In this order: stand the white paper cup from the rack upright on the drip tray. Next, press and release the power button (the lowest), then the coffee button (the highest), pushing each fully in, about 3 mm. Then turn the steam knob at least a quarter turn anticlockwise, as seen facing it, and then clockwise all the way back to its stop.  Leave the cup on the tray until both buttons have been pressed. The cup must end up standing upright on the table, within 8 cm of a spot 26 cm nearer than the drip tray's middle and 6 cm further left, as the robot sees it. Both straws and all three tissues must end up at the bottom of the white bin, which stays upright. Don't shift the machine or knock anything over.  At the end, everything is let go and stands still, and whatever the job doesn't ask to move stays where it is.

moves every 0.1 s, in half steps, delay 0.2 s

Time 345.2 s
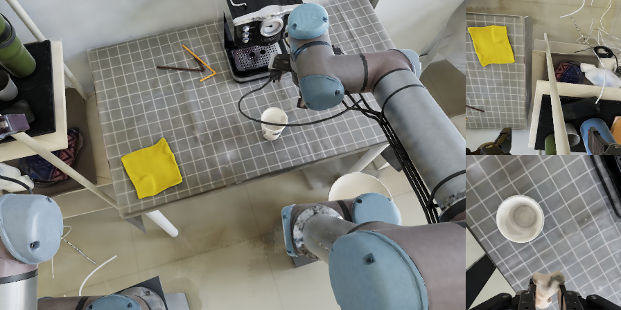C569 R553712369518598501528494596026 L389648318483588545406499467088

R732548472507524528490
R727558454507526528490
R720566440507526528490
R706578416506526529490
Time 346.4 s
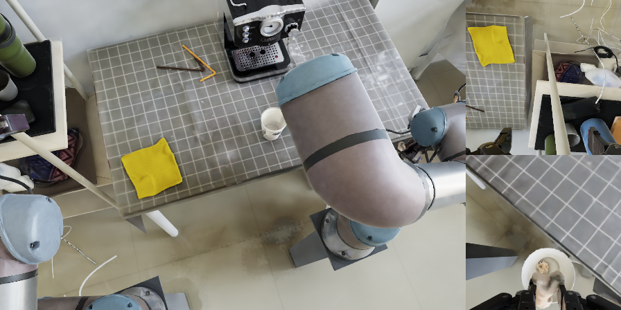C569 R621741341484598507557504582026 L389648318483588545406499467088

R514726447502510510490
R502732477501506507490
R493736497500504504490
R487736514
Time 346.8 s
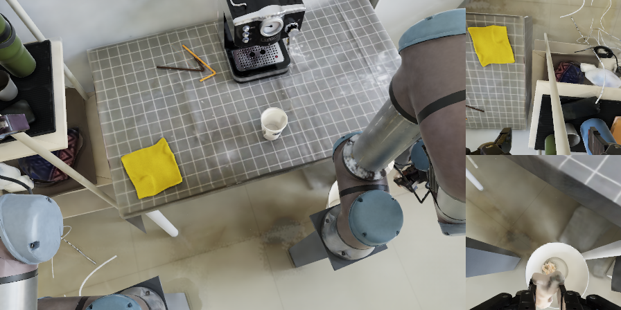C569 R627763331478597510561506579026 L389648318483588545406499467088

R482738525
R480738533
R479740534
R478742536
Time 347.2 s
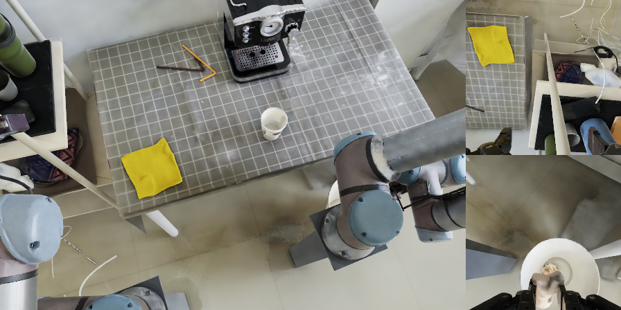C569 R627795331476597510562507578025 L389648318483588545406499467088

R478742536
R478742536
R481742535
R485742528
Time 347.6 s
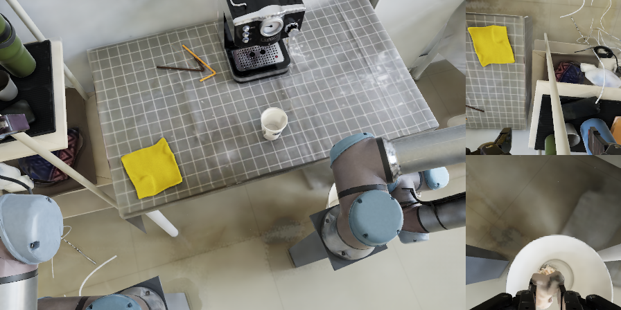C569 R625824336476597510562507578025 L389648318483588545406499467088

R488742521
R490742511
R493742506
R495742502
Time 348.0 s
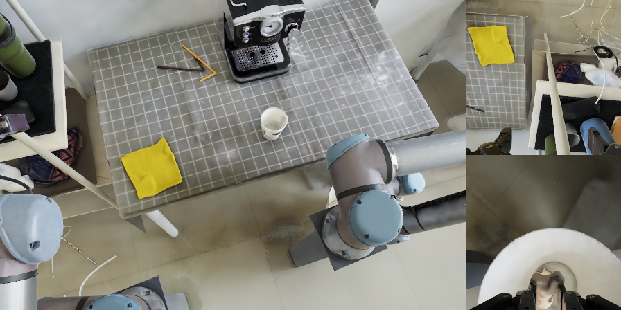C569 R624853339476597510562507578025 L389648318483588545406499467088

R495742502
R496738500
R496734500
R496710500
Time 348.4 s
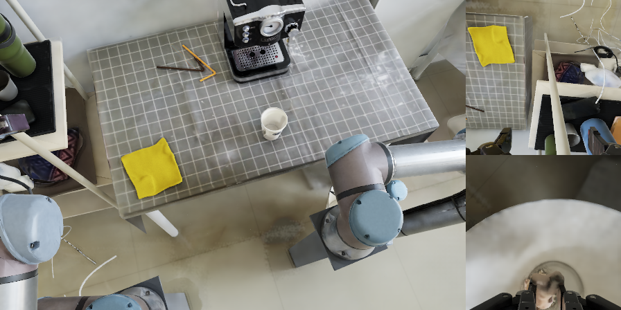C569 R623883340477597510562507578025 L389648318483588545406499467088

R496688500
R497644501
R498608499
R498568499
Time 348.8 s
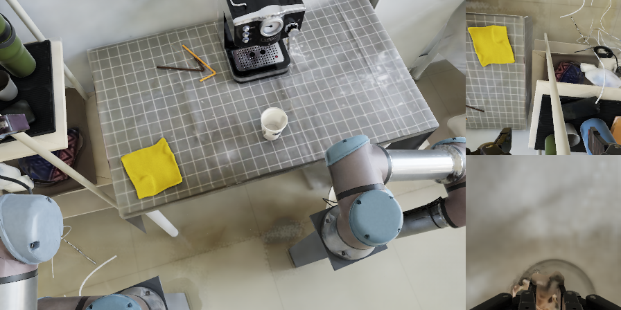C569 R623909340477597510562507578025 L389648318483588545406499467088

R500540500
R500520500
R500510500
hold
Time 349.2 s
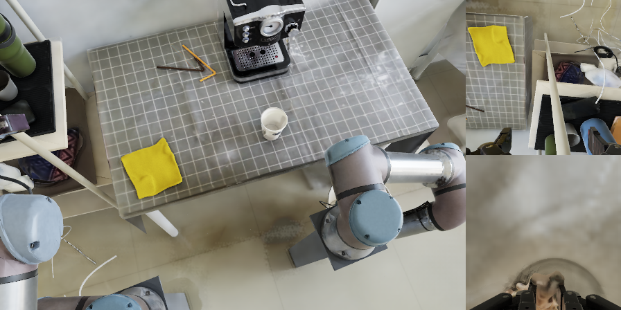C569 R623919340477597510562507578025 L389648318483588545406499467088

hold
hold
hold
hold
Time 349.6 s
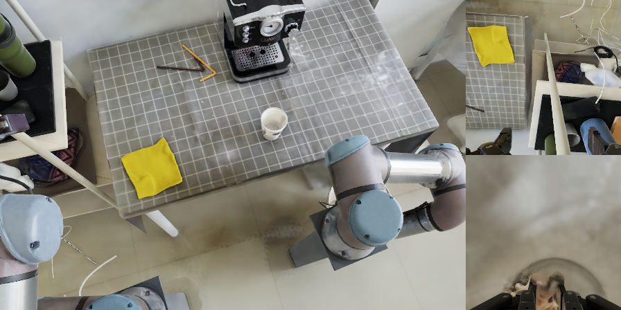C569 R623920340477597510562507578025 L389648318483588545406499467088

R500498500500500500538
R500498500500500500538
R500496500500500500538
R500496500500500500538
R502484501500500500530
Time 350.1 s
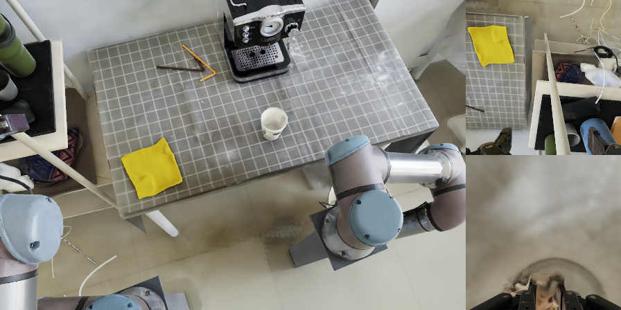C569 R623920340476597510562507578028 L389648318483588545406499467088

R504472500500500500516
R504438500
R504408500
R504360500
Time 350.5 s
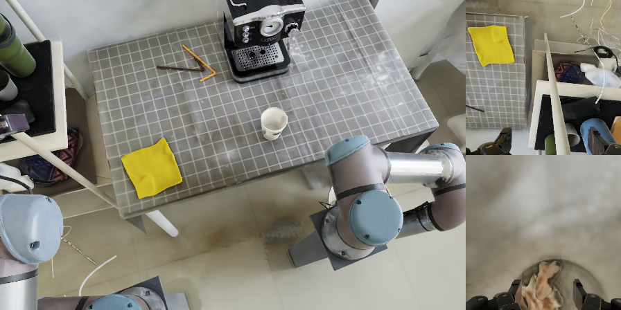C569 R622918340476597510562507578063 L389648318483588545406499467088

R504324500
R504292502
R502272501
R502260501
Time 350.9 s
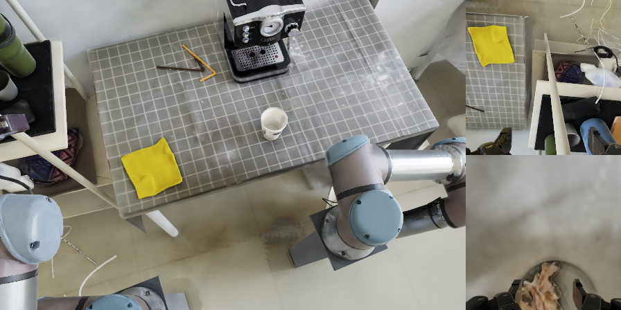C569 R622904340476597510562507578063 L389648318483588545406499467088

R502256501
R501252498
R502252496
R504252486
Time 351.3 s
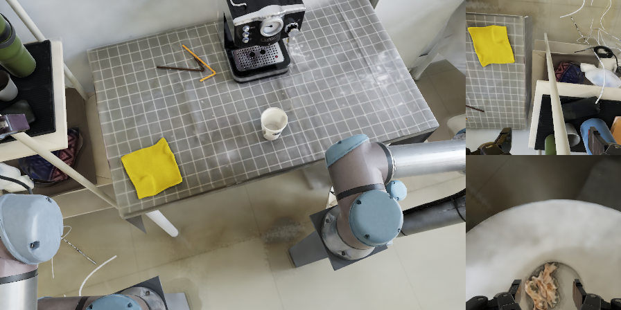C569 R623880340476597510562507578063 L389648318483588545406499467088

R506252478
R507254470
R507254466
R508256464
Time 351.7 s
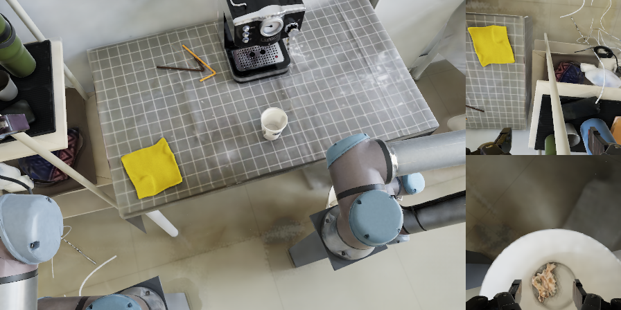C569 R624846339476597510562507578063 L389648318483588545406499467088

R507256461
R507256461
R505258461
R504258464
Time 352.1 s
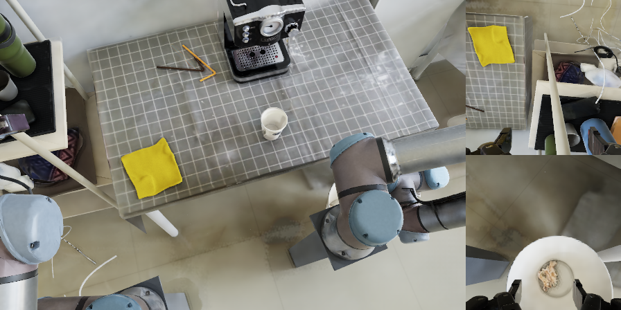C569 R625820335476597510562507578063 L389648318483588545406499467088

R500258467
R494258480499498497500
R490256493500496496500
R477260520499494493500
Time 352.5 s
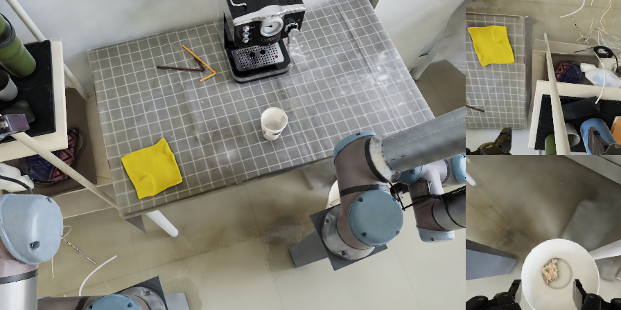C569 R627786330476597510562507578063 L389648318483588545406499467088

R471264544499492488500
R455280581498488486500
R445294611497486483500
R426320638497482479500
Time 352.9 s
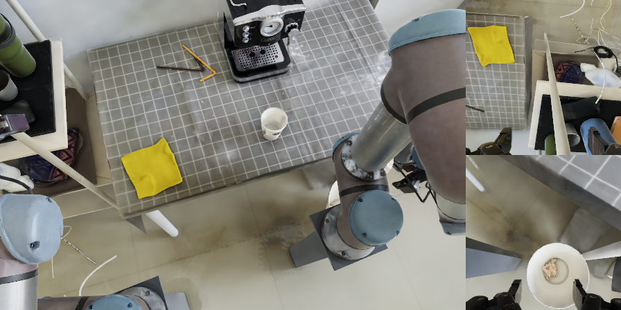C569 R626758332478597509561506579063 L389648318483588545406499467088

R411340657496480476500
R380364656495478473500
R354382650493478472500
R324404629494476471500
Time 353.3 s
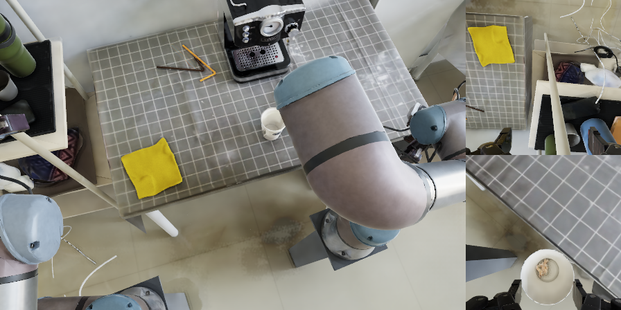C569 R618736347486599506555503583063 L389648318483588545406499467088

R302420610494476471500
R285436586494476471500
R273448570496476471500
R266462551496476471500
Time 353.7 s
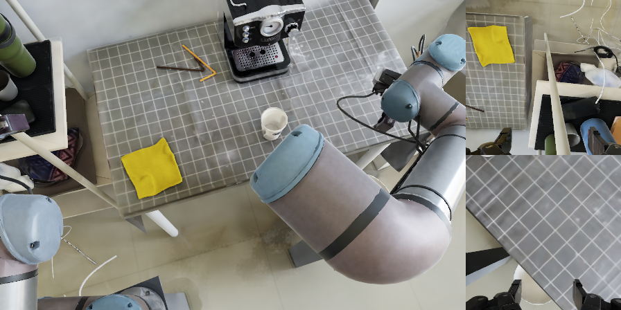C569 R599724364497600502547500588063 L389648318483588545406499467088

R261470538496478471500
R258478525498478472500
R257482518497478474500
R255486513497478474500
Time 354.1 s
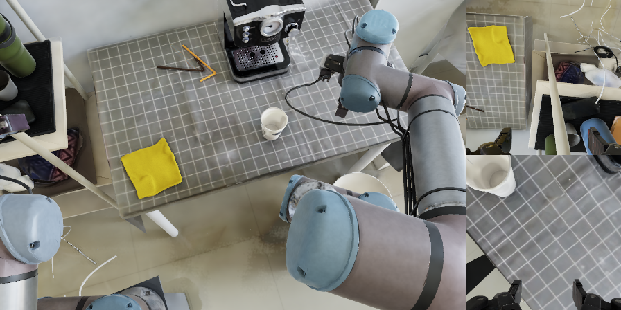C569 R571719371509600499538497593063 L389648318483588545406499467088

R254488510497478474500
R253490512497478474500
R252492514495478473500
R254498525495478473500
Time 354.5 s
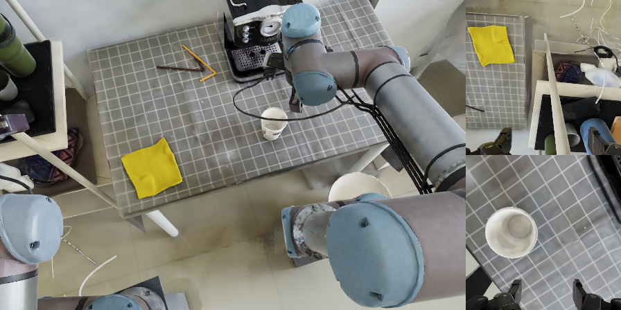C569 R542717373519598499529496596063 L389648318483588545406499467088

R256504535495478473500
R262514556495478473500
R267522572495478473500
R277534594495478473500
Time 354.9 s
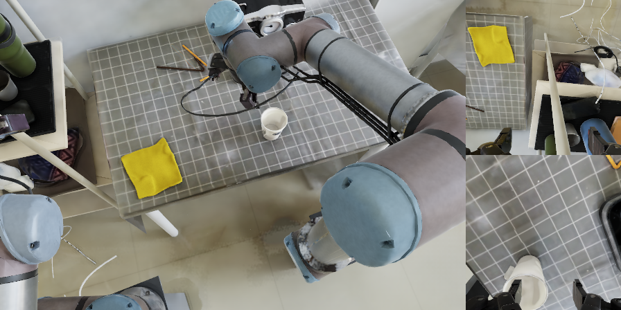C569 R516716376529596499520495598063 L389648318483588545406499467088

R286544611495478473500
R302554630495478473500
R315562645495478473500
R328566653495478473500
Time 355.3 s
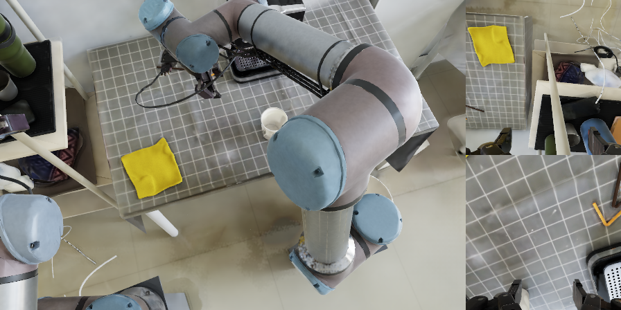C569 R486719387541591500510496599063 L389648318483588545406499467088

R336570659494478475500
R358566647495480478500
R375560634496482480500
R406548601496486485500
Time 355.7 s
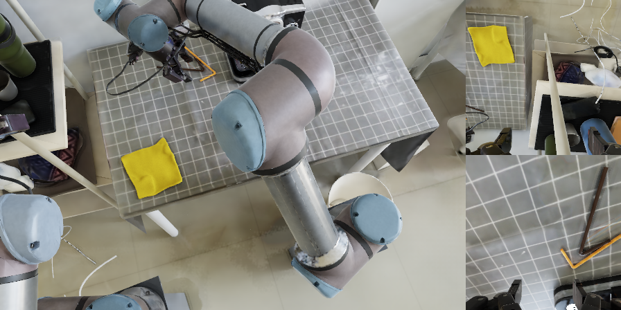C569 R464726406550586502500498600063 L389648318483588545406499467088

R429536575499490488500
R455524548499494493500
R474514527500496496500
R485508513
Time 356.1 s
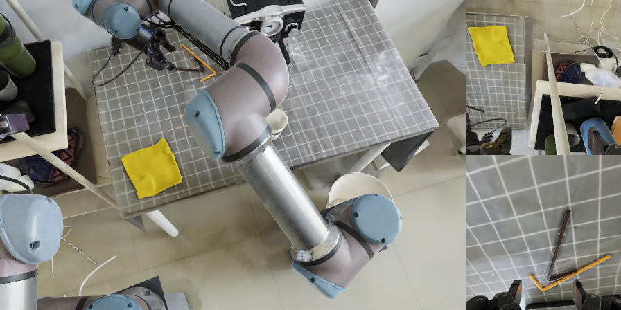C569 R452733420556583503494500600063 L389648318483588545406499467088

R492504507
R496502503
hold
hold
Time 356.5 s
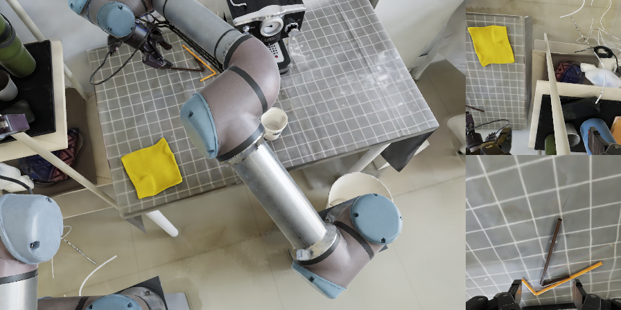C569 R449734422557582504493500600063 L389648318483588545406499467088

hold
hold
R509508500500500500466
R518516500500500500466
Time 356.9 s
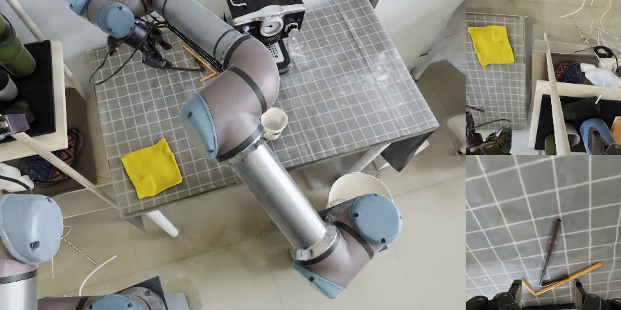C569 R449734422557582504493500600063 L389648318483588545406499467088

R539538501500502500466
R558552503
R562564505500504500478
R560572504500504500493
